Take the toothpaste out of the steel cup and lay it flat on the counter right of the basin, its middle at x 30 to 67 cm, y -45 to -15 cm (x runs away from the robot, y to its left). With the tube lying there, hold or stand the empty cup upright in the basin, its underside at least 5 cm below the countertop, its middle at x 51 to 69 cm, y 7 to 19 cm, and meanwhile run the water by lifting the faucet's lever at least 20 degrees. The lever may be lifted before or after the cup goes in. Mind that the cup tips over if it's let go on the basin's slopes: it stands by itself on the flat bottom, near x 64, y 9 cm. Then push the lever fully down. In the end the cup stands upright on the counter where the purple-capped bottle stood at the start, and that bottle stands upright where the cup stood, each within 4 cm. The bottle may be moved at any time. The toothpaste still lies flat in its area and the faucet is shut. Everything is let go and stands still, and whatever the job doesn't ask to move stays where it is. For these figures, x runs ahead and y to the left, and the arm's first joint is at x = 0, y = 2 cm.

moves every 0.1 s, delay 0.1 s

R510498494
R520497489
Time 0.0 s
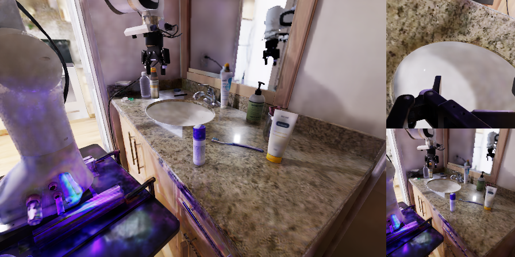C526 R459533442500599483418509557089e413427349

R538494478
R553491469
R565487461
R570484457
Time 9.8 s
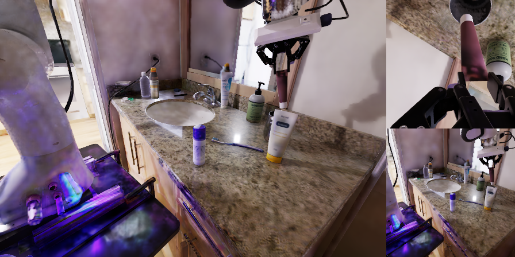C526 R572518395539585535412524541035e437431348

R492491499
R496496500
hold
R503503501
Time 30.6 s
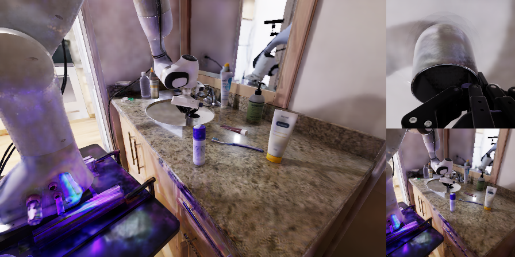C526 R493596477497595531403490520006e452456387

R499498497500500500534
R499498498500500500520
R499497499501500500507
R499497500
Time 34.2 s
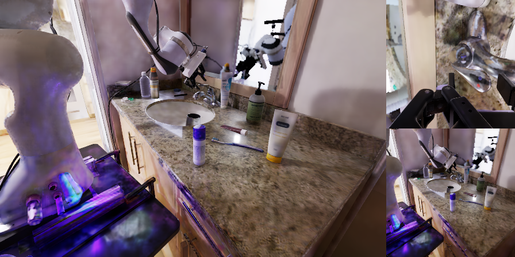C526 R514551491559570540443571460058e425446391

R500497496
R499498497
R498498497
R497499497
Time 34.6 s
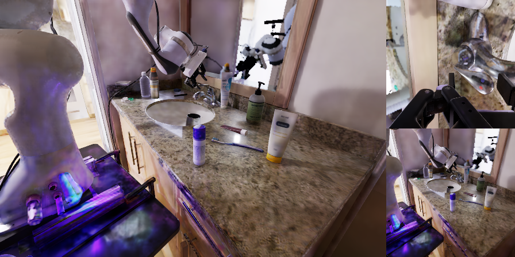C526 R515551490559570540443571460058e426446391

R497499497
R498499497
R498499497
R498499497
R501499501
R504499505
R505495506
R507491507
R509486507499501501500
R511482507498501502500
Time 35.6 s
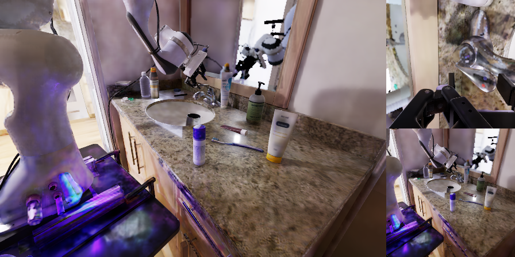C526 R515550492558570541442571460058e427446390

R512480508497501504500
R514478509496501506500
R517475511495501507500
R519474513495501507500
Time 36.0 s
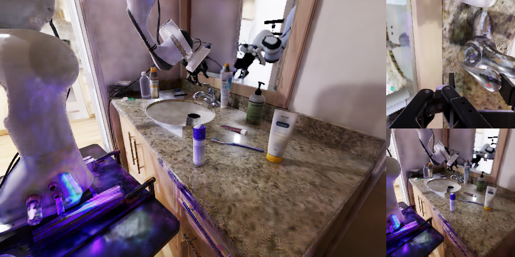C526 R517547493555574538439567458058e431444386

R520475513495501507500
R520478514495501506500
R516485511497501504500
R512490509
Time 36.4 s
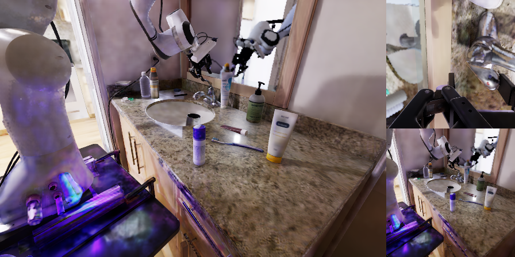C526 R521541495549581533434559454058e436443383

R509496507
R507499506
R507499506
R507499506
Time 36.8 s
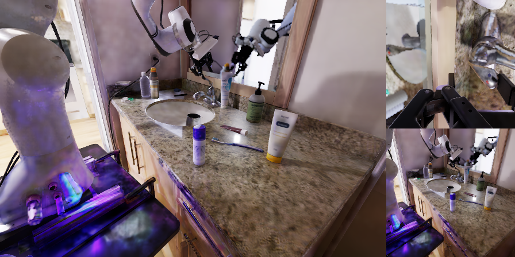C526 R522539496548581533434558453058e437444382

R507500506
R507501506
R505502505
R503503504
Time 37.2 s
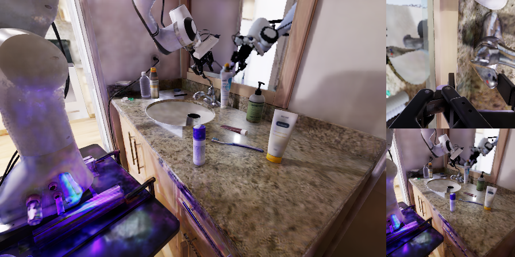C526 R523538496548582532433558454058e438444382

R502504503
R500504502
R499503500
R498501499
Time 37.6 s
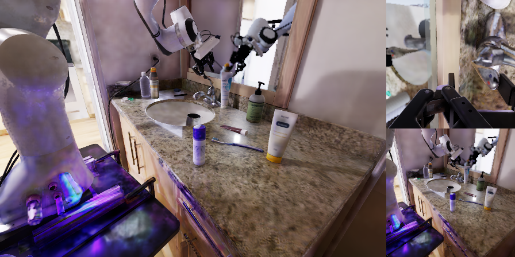C526 R524539497548582532433558454058e439445383

R498500498
R498499498
R498499498
R498499498
R498499498
R498499498
R498499498
R498499498
R495508497
R493517495
R490524493
R488528491
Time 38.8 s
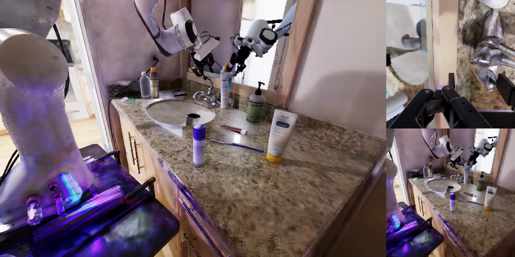C526 R523540497548582532433557454058e439445384

R485523489
R483517487
R482512486
R480509484
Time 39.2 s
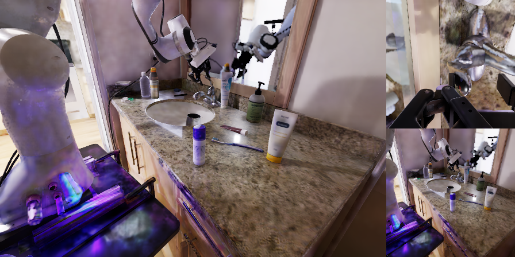C526 R519548495546582532432557453058e438445384

R478511481
R476513480
R477513481
R480513482
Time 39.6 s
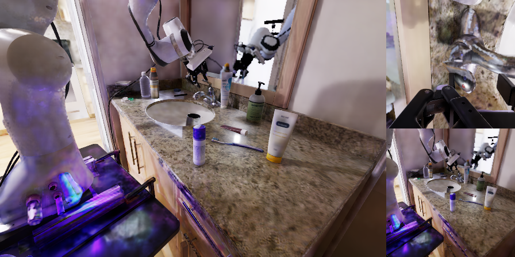C526 R514551492547582533433558454058e436444384

R483512483
R484511484
R488507487
R492503489
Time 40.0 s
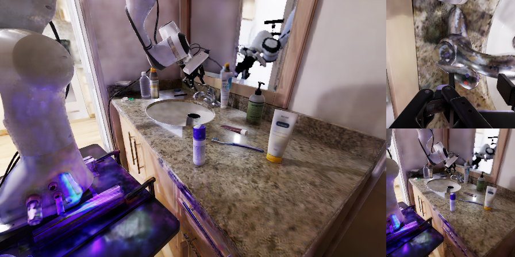C526 R511554490547582533433558454058e434443384

R492502490
R493503490
R493503490
R493503490
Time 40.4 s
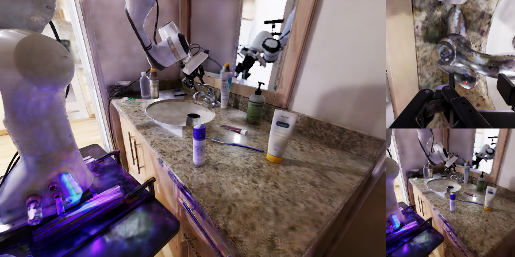C526 R510554489548581533433558454058e434443384

R493503490
R494503492
R496503494
R498503496
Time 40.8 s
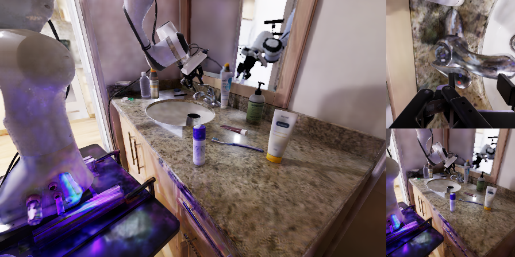C526 R509554488548581533433558454058e433442383

R499503498
R500503499
R500503499
R500503499
R500503499
R500503499
R500503499
R500503499
R500503499
R500503499
R495493495
R489483491
R484471479499501501500
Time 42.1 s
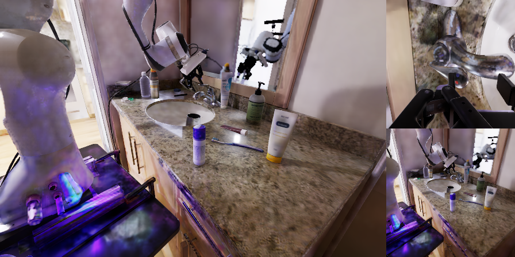C526 R508554487548581533433558454058e433442382

R480460469499501502500
R485456451499504505500
R492455437499507508500
R498460424498508510500
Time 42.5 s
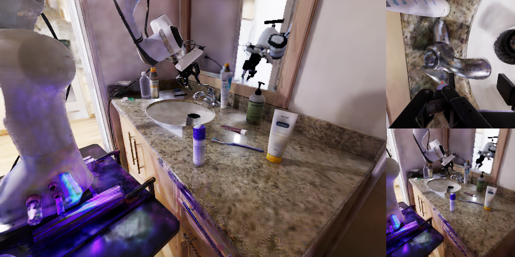C526 R503550477546584528429554455058e429436373

R503464418498509511500
R504468417498509512500
R504469419499509512500
R504469421499509511500
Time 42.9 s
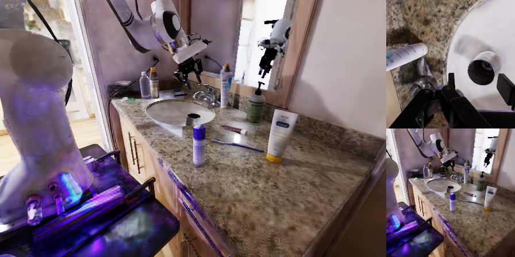C526 R503545454540590520419544461058e425429357

R505469422500509511500
R506469422500509511500
R506469422500509512500
R506470422501509512500
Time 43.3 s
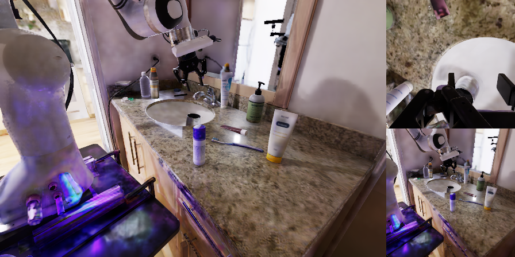C526 R503541425528596509409529470058e418427338

R506471423501509511500
R506474424502508510505
R506476425503507508505
R505479425503506508509
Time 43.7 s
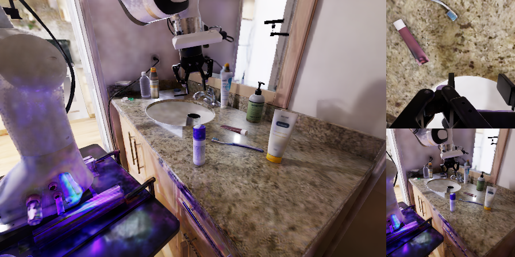C526 R503538398516599501403515480060e411428325

R505481424503506507500
R505482423503507506509
R506483422502507505505
R508494432502505504507
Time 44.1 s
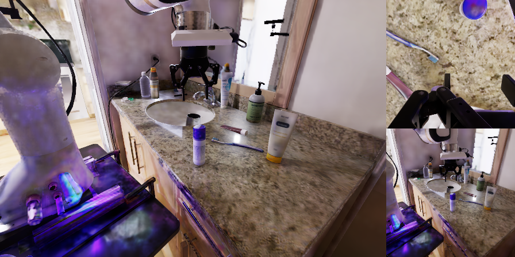C526 R502539374504600499401504489070e405430316

R509505443502504502500
R511512464
R513514481
R517505493501499496500
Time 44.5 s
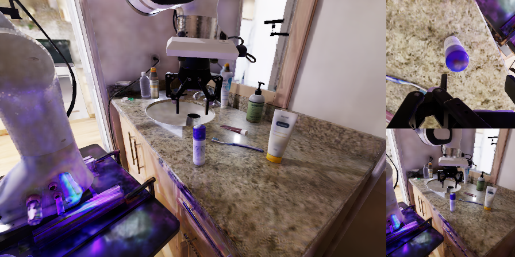C526 R499544357496600499400496495075e401431312

R521497497501498495500
R524492496500498495500
R526489496500499494500
R526489496500499494500
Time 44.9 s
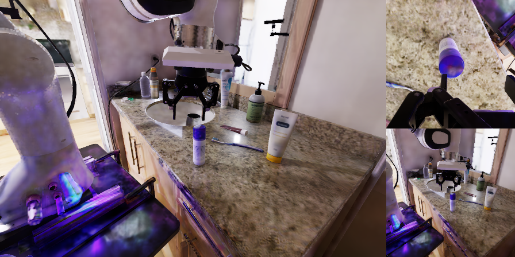C526 R497547357496600499400496495075e401431312

R526489496500499495500
R522490495500499496500
R517492495
R510495497
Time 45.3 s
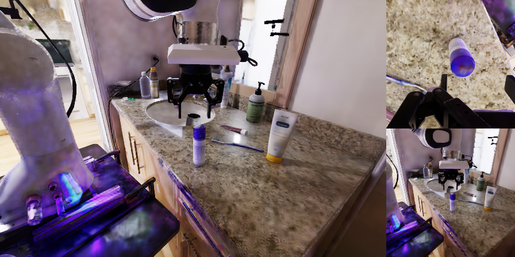C526 R502545356500600500400500494075e402431313

R504498500
R500500502
R498500503
R497500502
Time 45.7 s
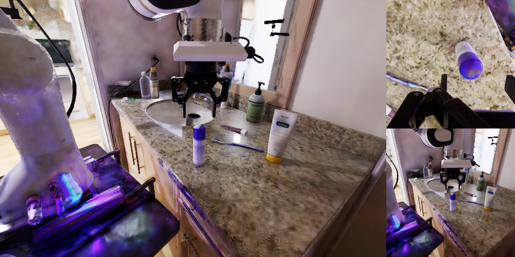C526 R504545355501600499400501493075e403430314

R498499502
R498499502
R498500502
R498500502
R498500502
R498500501
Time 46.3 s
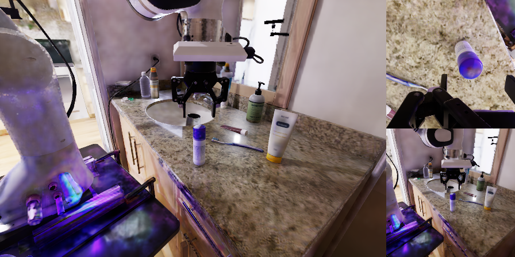C526 R504545356501600499400501493075e403430314

R498500501
hold
R501508498
R503516495
R503527494
R503537494
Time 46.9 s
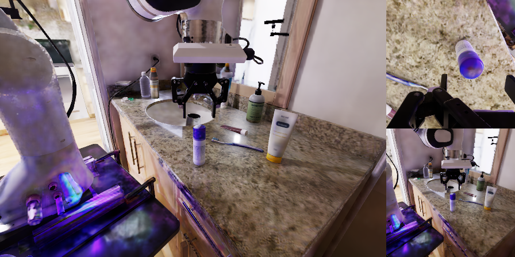C526 R504545356501600500400501494075e403430315

R502542495
R502544496
R502539498
R502534499
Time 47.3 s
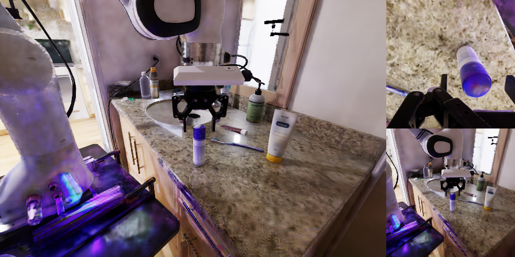C526 R505556354502600500400502494075e409429319

R502522501
R501513501
R501507502
R501503502
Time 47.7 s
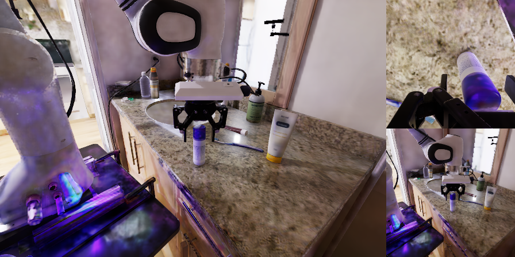C526 R505563354501600499400501494075e414428323

R501502502501499500460
R501502502501499500460
R501502502500499500460
R500502501500499500460
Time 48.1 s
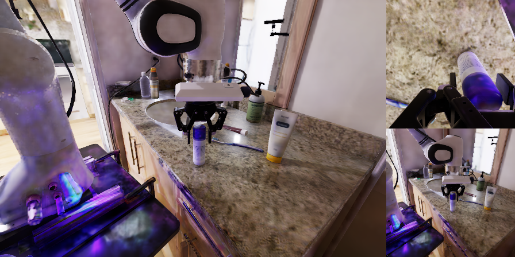C526 R505563354501600500400501494046e415428323

R500501500500500500462
R500501499500500501463
R499501499499500501463
hold
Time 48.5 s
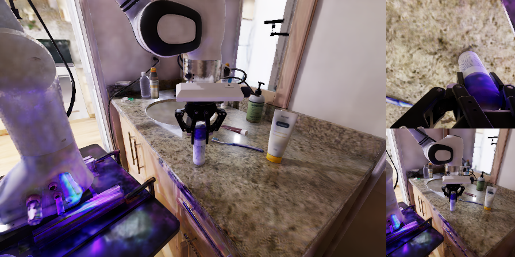C526 R505563354501600500400501494037e415428323

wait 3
R499489499
R499477499
R497460506
R497444515
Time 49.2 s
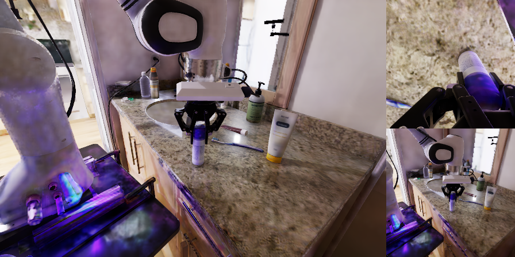C526 R505563354499600499400499493037e415428323

R495443522502501497490
R493449523503501496490
R492463515503502497490
R493476507502502497490
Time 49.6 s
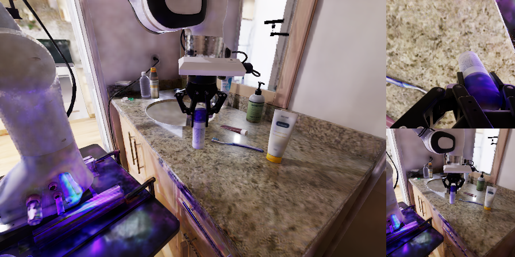C526 R505551360499600498400498491037e410428320

R495483503502502498490
R496486501501502498490
R496487501501502498490
R496487501501502498490
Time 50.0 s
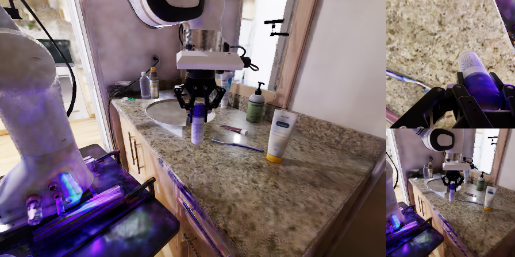C526 R504549361499600498400499491037e408429318

R497487500501502498490
R498489499
R499493497
R499498497
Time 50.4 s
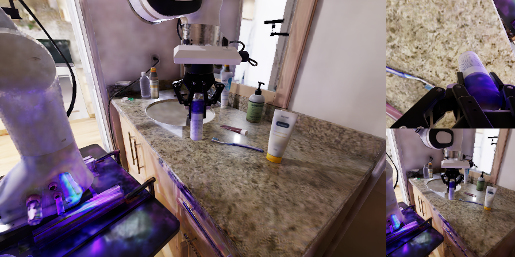C526 R503546362500600500400500493037e406430316

R499502497
R499504498
R500504499
R501503500
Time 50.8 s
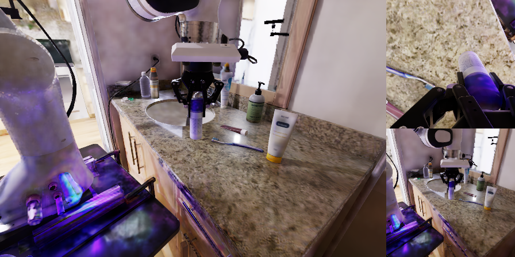C526 R503545361500600500400500494037e404430315

R502502500
R503501500
R503501500
R503501500
R503501500
R503501500
R502501500
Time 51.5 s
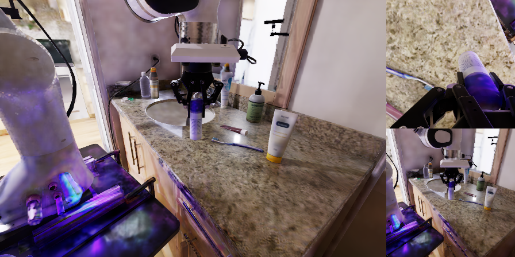C526 R503545361500600499400500493037e404430315

R502501500
R501501500
hold
R511501504
R521500508500502500490
R540499516500503501490
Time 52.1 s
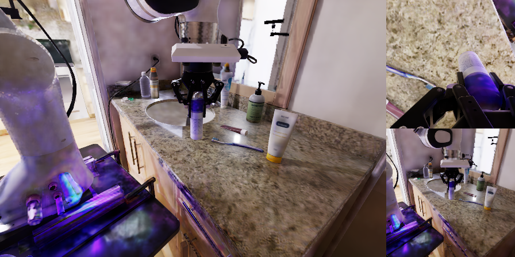C526 R504545361502600500400502493037e405430316

R555498523500505502490
R570499531500506503490
R579500534499505503490
R585502534498505502490
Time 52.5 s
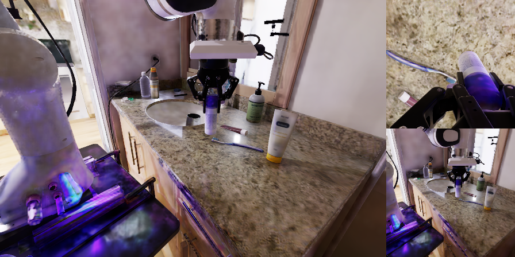C526 R516543367502600502400502500037e414428325

R588503533497505502490
R588504531497504502490
R587505529498503502490
R586506527498502503490
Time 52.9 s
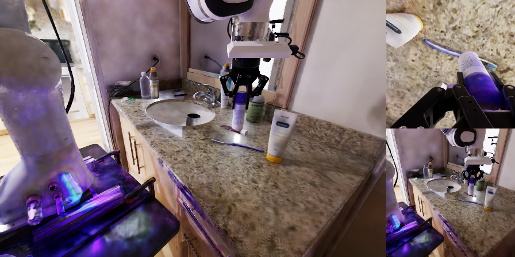C526 R537543375503600501400503506037e430429343

R586506524499501503490
R582509521499501503490
R577512521500501503490
R560520520
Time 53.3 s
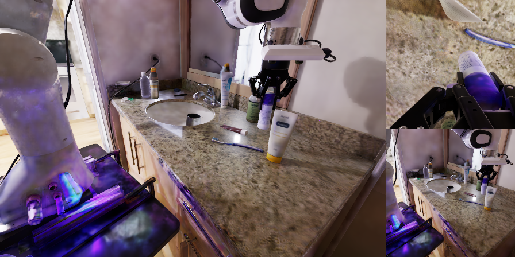C526 R563546381503600498401503512037e449440363

R545527518502498502490
R527532516502497502490
R514533514503497502490
R508525513503497502490
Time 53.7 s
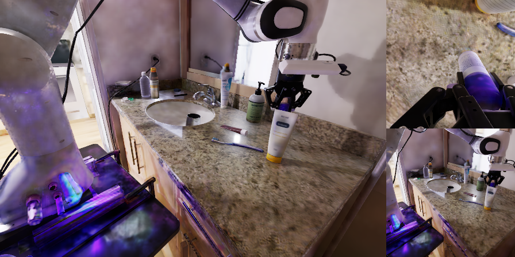C526 R575556382501600496401502513037e461451369

R506517512504498500490
R506510512504498500490
R506506512504497499490
R505503511504497500490
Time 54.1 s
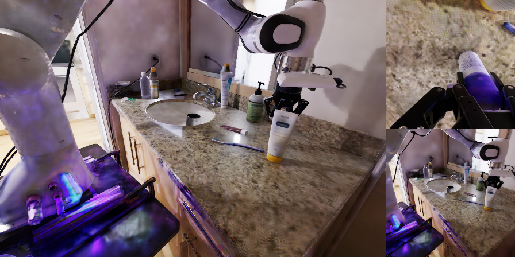C526 R576563383500600496401500513037e464455371

R505502511504497500490
R505502511504498500490
R504502511504498500490
R504502511504498500490
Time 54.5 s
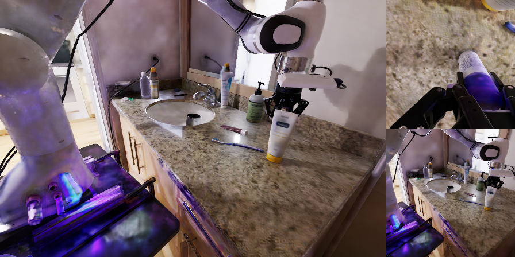C526 R576563383500600497401501513037e465455371

R504502509503498500490
R503502506
R502502504
R501501501
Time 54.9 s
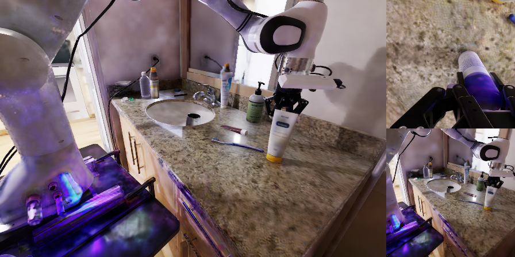C526 R577563385501600500401501511037e465456371

R499501500
R499501500
R498501499
R498501499
R498501499
R498501499
R498501499
R498501499
R498501499
R498501499499500501538
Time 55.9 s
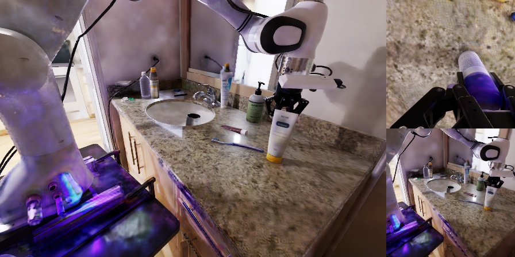C526 R577563386501600500401501511037e465456371

R498501499499500501538
R498501499499500500538
R501499500500500499529
R502494501500500499515
